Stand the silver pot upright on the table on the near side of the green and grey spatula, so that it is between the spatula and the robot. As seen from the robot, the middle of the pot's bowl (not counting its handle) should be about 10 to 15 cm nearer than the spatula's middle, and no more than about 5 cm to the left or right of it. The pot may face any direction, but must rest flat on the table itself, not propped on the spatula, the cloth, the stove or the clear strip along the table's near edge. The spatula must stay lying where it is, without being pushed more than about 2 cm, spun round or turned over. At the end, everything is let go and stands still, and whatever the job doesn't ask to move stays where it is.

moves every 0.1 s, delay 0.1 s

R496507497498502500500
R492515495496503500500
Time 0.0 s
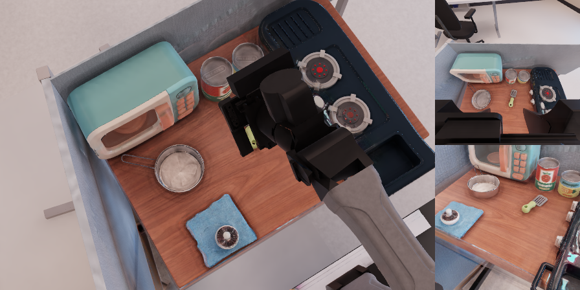C573 R513723335462568563585499552074

R485529490492506500491
R480545485487509500491
R477563481482512498492
R477574479478514497495
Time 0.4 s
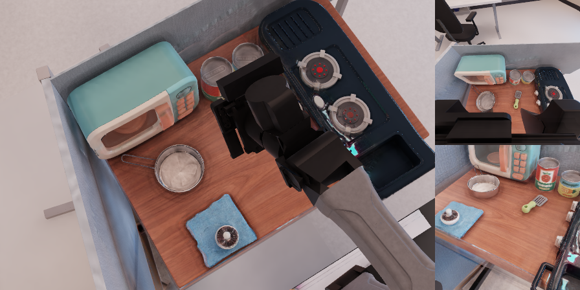C573 R506729333462570561587504549061

R476575477478516497491
R477572477479517498495
R480564478482516498492
R485558480483515498500
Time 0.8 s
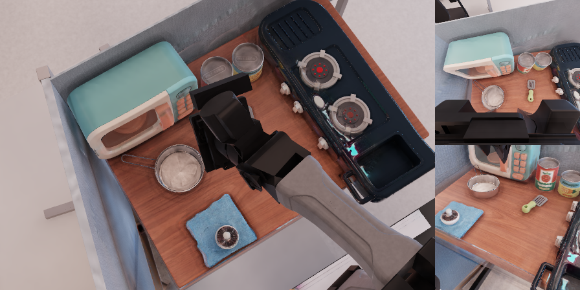C573 R497745328468579552591511539048

R491546483488511497500
R496538486492508497500
R501529488494505497500
R505525490495504496500
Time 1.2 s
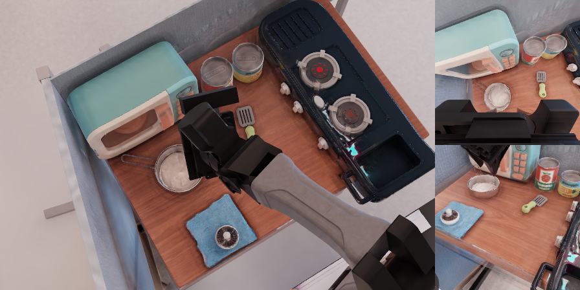C573 R492754325471583548594516530046

R507523491495503495500
R507522491495502495500
R507522491495501495500
R507522491495501495500
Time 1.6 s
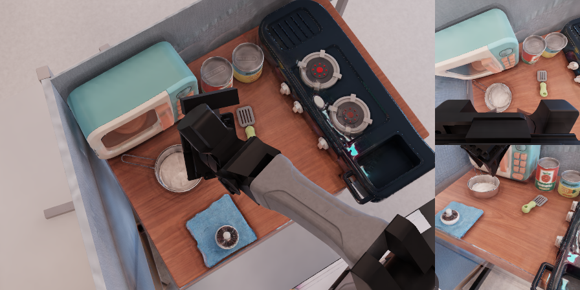C573 R492755325472583548595516528046

R506518492496501496500
R503510495498501497500
R501503499
hold
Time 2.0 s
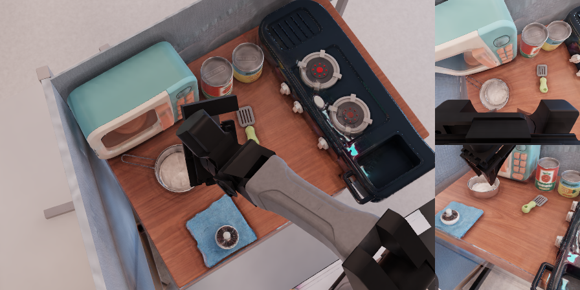C573 R493760323475586545595514527046

hold
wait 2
R499508503
R497517506
R495528510
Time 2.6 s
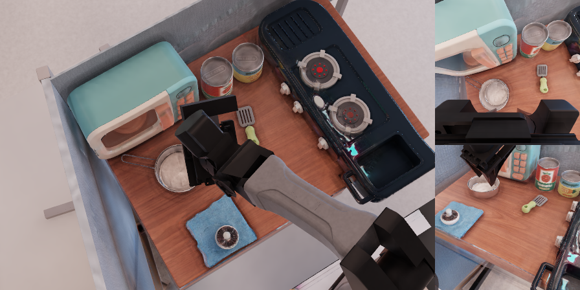C573 R493761324475586545595514527046

R496535512
R497532511
R499525510
R500515508
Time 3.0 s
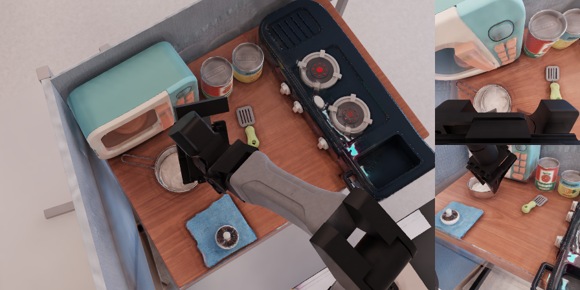C573 R490771327476586545596513526046

R500510507
R501505505
R502503503
R501500503
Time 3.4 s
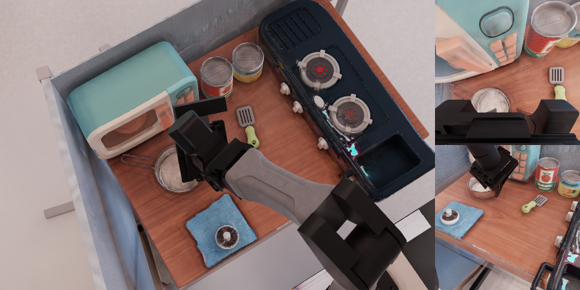C573 R489774329476586545596513526046

R501500502
R501500502
R501500502
hold
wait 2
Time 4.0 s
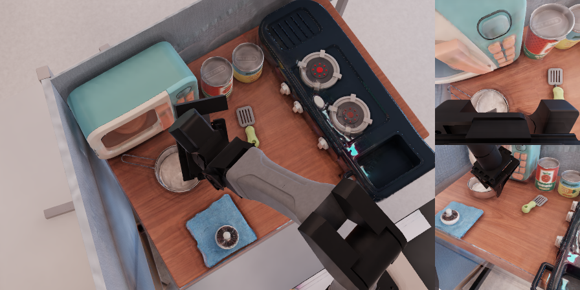C573 R490774330476586546596512527046

hold
hold
R500501499499500501460
R500501500500500501460
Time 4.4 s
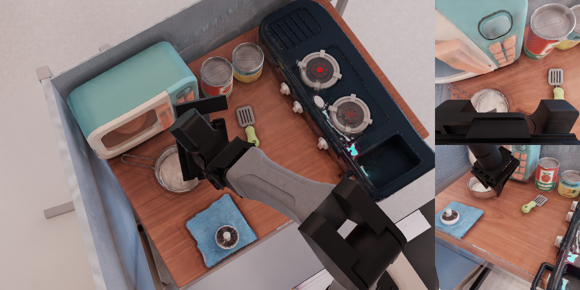C573 R490774329476586545595513527031

R500501500500500500470
R500500499500500500492
hold
hold
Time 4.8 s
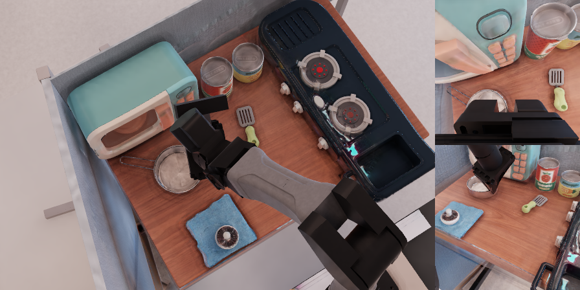C573 R490775330475586545595513527005

hold
R495487504501500501496
R491474509503500503496
R496462509503500503496
R500451510505501505496
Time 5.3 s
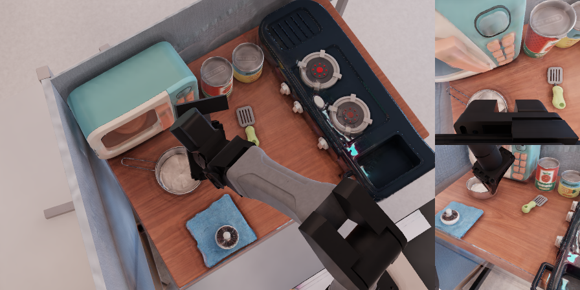C573 R491774328478588543596511527005

R522454504505502505496
R541461499504502505496
R559473495503503503496
R568488489
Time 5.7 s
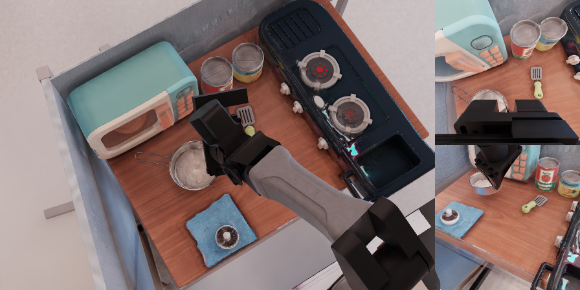C573 R501765328478587545596513523004

R568492489502501501496
R567491490503500502496
R560495492503499502496
R553502493503497502496
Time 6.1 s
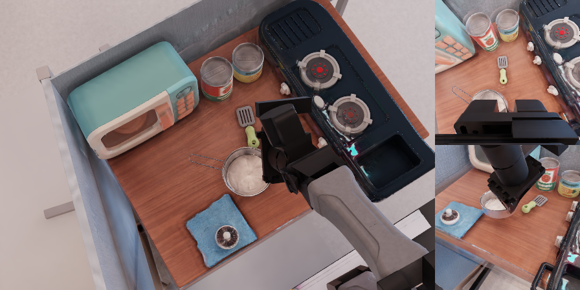C573 R529765324482587546598512514004

R533513494502495502496
R518520496503494502496
R504517499503494502496
R500513499502496501496
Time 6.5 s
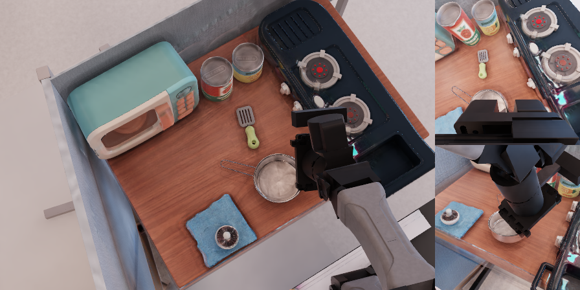C573 R539771322481587546598513515004

R498508501502497501496
R498506502
R499504500
R500502500
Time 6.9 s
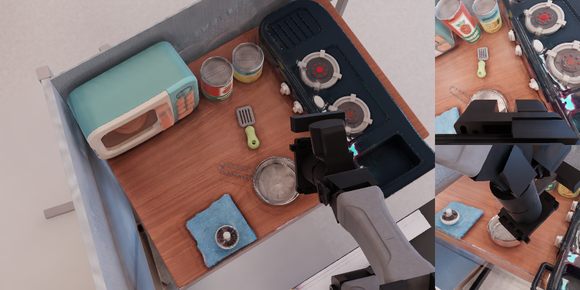C573 R539774323479586547597514518004

hold
hold
R500501499500500500540
R501501500500500500540
R500500500500500500533
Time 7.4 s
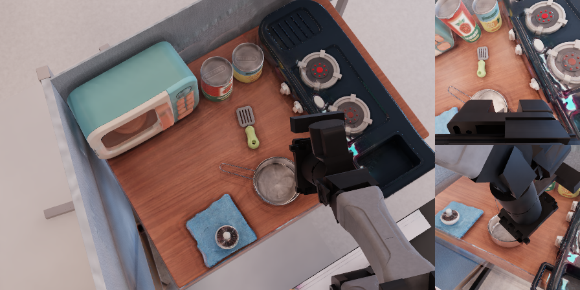C573 R539774322479586547597514518023

R500499501500500500511
R500498502
R500498502
R500498502
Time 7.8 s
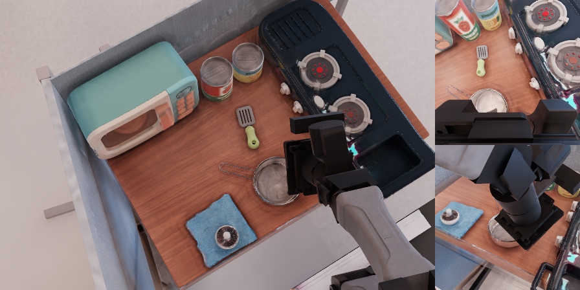C573 R539775322479586546597513518044

R500498502
R499498502
R499489506502500501500
R499480509504500501500
R500469510505500501500
R500460511507500502500
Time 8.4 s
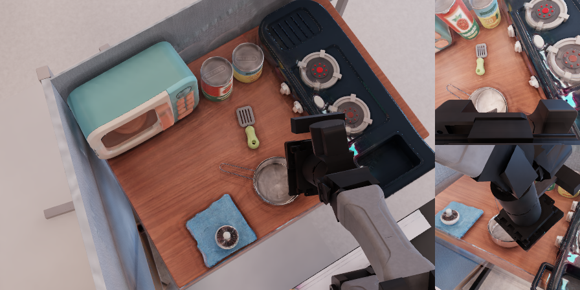C573 R539774321480587544597514518044

R503451503508500502507
R505447495507499501507
R505452492507499501509
R503458495508499501500
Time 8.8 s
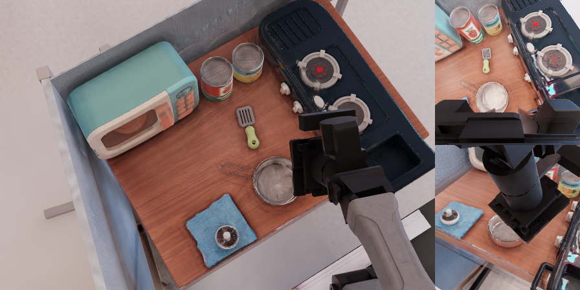C573 R541762318480587545597514518053

R501473499506499501500
R500483502505500501500
R500488504504500501500
R500489503503500501500
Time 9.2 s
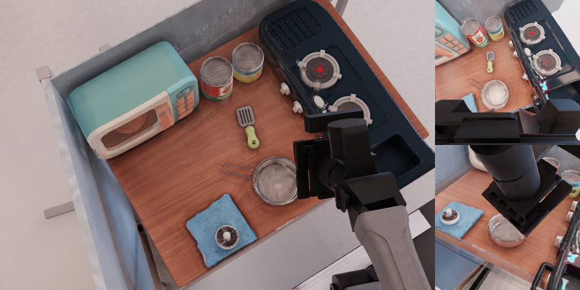C573 R542756317479585548597514519057

R499489503503500501500
R499489504504500501500
R499490504504500501500
R499494502
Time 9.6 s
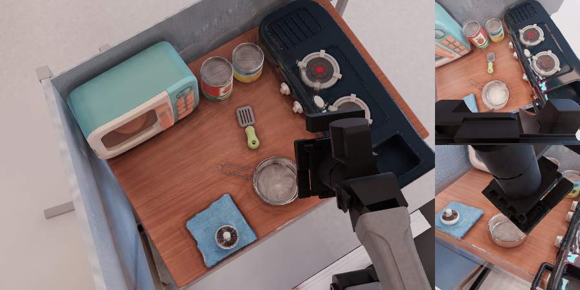C573 R542754317478584550597514519057

R500498501
hold
hold
hold
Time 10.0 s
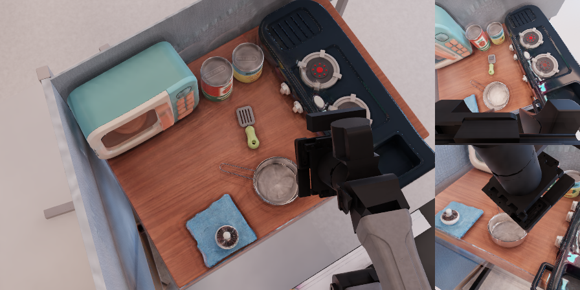C573 R542753317478584550597514519057

hold
hold
hold
hold
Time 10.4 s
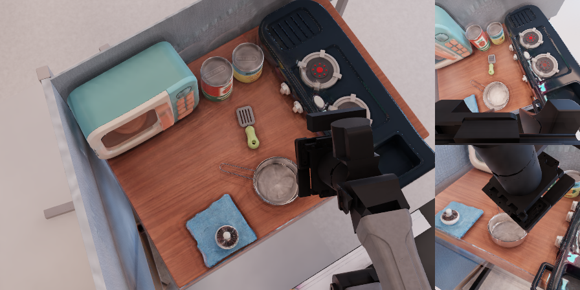C573 R542753317478584550597514519057

hold
hold
hold
hold
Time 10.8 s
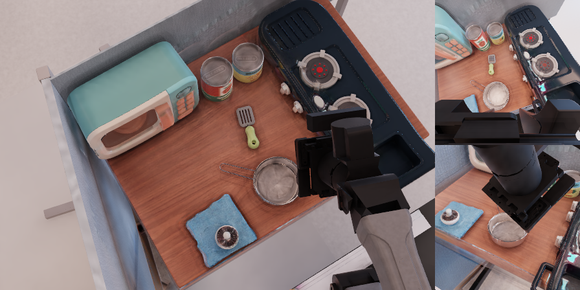C573 R542753317478584550597514519057

hold
hold
hold
hold
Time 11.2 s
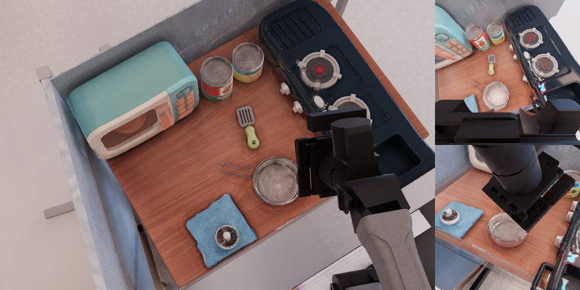C573 R542753317478584550597514519057

done
